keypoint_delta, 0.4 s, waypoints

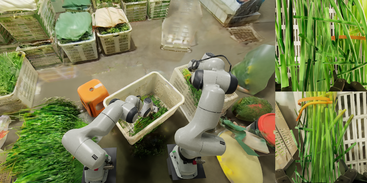R 557 1097 841, 1 100 -2, 97 0 24, 88. L 138 1463 647, 13 99 -4, 58 -11 -81, 65. Camera 1144, 0 83 56, 100 0 0

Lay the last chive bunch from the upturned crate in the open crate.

R502546504500499501499500505 L492435501501499495495500502
